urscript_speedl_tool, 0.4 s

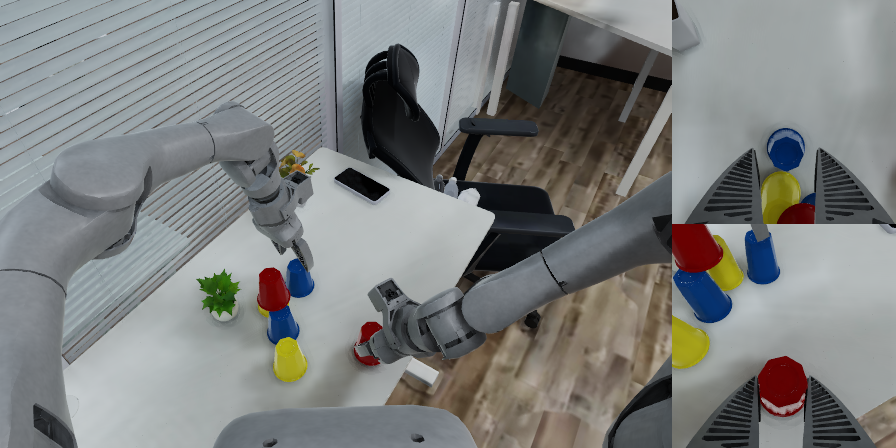R 62 849 506, -26 87 42, 85 0 52, 56. L -104 793 689, 14 97 18, 78 0 -63, 71. Camera 899, -1 71 71, 100 2 0

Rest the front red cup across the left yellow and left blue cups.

speedl(in_tool([0.079, -0.042, -0.083, 0.00, 0.00, 0.00]), a=5) # right
rq_move(143) # right
speedl(in_tool([0.002, 0.000, -0.002, 0.00, 0.01, 0.00]), a=5) # left
rq_move(102) # left
